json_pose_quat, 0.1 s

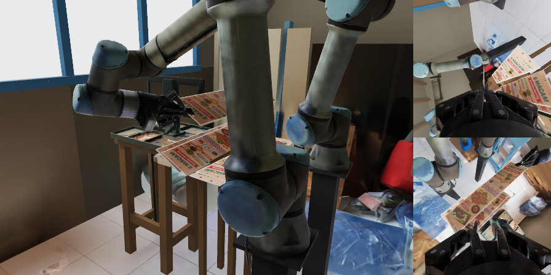R 391 -255 400, 6 20 -98, 69 70 18, 40. L 341 174 221, -42 -88 -23, 51 -2 -86, 3. Camera -206 924 421, 52 -81 -29, -84 -54 0
{"right": {"position": [0.391, -0.255, 0.400], "rotation": [0.010, -0.374, -0.922, -0.102], "gripper": 0.040}, "left": {"position": [0.341, 0.174, 0.221], "rotation": [0.014, 0.352, 0.700, -0.621], "gripper": 0.003}}

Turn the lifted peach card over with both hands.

{"right": {"position": [0.391, -0.225, 0.401], "rotation": [0.094, -0.476, -0.872, -0.063]}, "left": {"position": [0.346, 0.181, 0.254], "rotation": [0.065, 0.384, 0.699, -0.600], "gripper": 0.000}}
